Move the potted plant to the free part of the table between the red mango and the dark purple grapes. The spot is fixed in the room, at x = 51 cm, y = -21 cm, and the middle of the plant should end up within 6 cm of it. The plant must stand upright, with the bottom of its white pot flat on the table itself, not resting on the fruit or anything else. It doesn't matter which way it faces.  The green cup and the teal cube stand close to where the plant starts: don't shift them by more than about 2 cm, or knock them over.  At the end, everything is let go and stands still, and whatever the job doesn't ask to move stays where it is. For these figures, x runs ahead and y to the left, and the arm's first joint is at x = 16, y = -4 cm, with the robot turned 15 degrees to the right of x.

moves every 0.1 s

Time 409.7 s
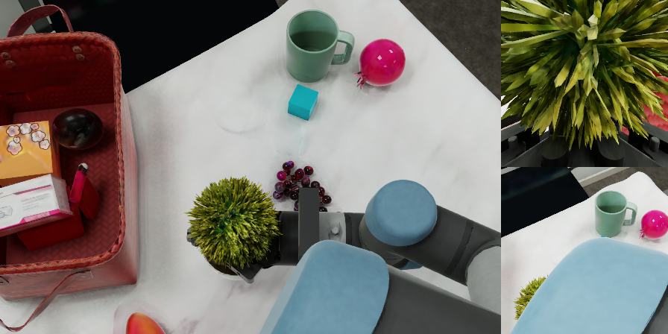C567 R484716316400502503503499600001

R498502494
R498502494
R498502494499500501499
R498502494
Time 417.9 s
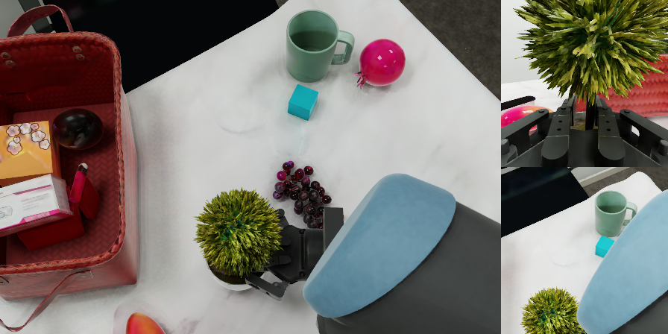C567 R494728313400500502502500600021

R504500501
R503500500
R502501501
R502501501
R502501501
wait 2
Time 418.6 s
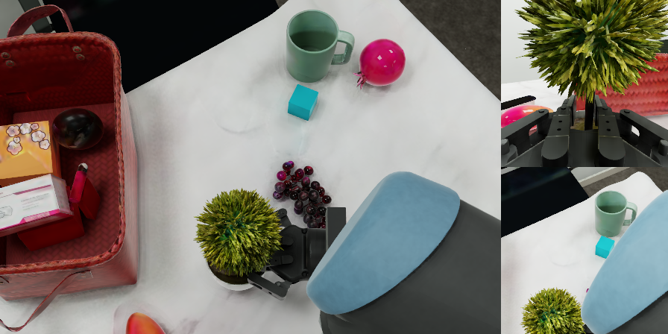C567 R494728313400500502502500600021

hold
R500500500500500500540
R500500499500500500540
R501499499500500500540
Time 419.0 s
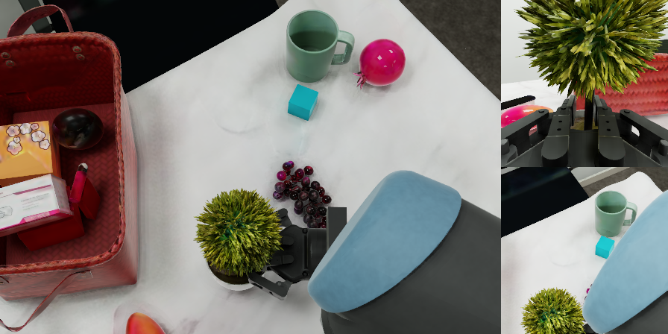C567 R495728314400500503503500600025

R501499499500500500540
R507500499500500500540
R513500499500500500540
R517500499500500500528
